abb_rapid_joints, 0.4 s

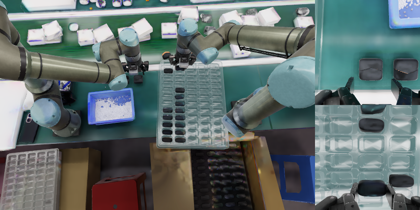R joints 124 -89 129 -130 -90 40, 263 -147 80, 0 1 -100, 9 100 1, 51. L joints 16 -82 125 -134 -90 -73, 253 97 55, 0 1 -100, 0 100 1, 67. Camera -270 -2 1022, 32 0 -95, -6 -100 -1
T_ROB_R: MoveAbsJ [124.2,-89.0,128.5,-129.8,-90.4,39.8], vmax, fine, tool0;
T_ROB_R: g_MoveTo 50.7;
T_ROB_L: MoveAbsJ [16.3,-81.9,124.9,-133.7,-90.2,-72.7], vmax, fine, tool0;
T_ROB_L: g_MoveTo 67.2;

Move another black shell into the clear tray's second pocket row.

T_ROB_R: MoveAbsJ [124.2,-87.3,130.1,-133.1,-90.4,39.7], vmax, fine, tool0;
T_ROB_R: g_MoveTo 10.6;
T_ROB_L: g_MoveTo 66.8;
